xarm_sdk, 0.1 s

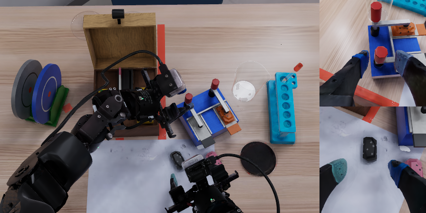R 211 -51 43, 69 34 -64, 45 -89 0, 56. L 362 -56 99, 31 -80 -51, -93 -36 1, 33. Camera 29 10 901, 36 0 -93, -1 -100 0
right.set_servo_cartesian([211.2, -51.1, 43.1, 179.6, -50.0, 27.0])
right.set_gripper_position(506)
left.set_servo_cartesian([362.0, -55.7, 98.8, 178.9, -59.2, -67.8])
left.set_gripper_position(301)

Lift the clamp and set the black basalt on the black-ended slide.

right.set_servo_cartesian([209.2, -51.6, 42.7, 179.8, -49.6, 26.9])
right.set_gripper_position(510)
left.set_servo_cartesian([362.4, -53.3, 97.9, 180.3, -58.7, -69.5])
left.set_gripper_position(304)
